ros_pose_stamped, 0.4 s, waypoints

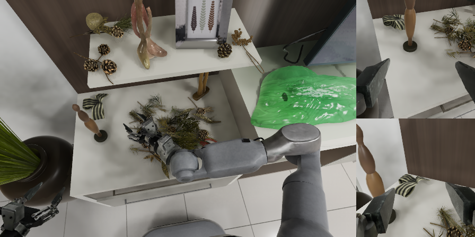R 524 133 212, 78 60 -20, 61 -79 0, 66. L 298 393 238, 85 -31 -43, -34 -94 0, 80. Camera 126 0 902, 48 -7 -88, -15 -99 0
right_pose: {position: {x: 0.5235, y: 0.1328, z: 0.2121}, orientation: {x: -0.732, y: -0.247, z: -0.600, w: 0.206}}
right_gripper: {position: 0.0661}
left_pose: {position: {x: 0.2983, y: 0.3926, z: 0.2377}, orientation: {x: 0.832, y: -0.147, z: 0.526, w: 0.094}}
left_gripper: {position: 0.0801}

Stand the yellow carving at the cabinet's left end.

right_pose: {position: {x: 0.5202, y: 0.0029, z: 0.2111}, orientation: {x: -0.760, y: -0.173, z: -0.611, w: 0.141}}
right_gripper: {position: 0.0685}
left_gripper: {position: 0.0799}
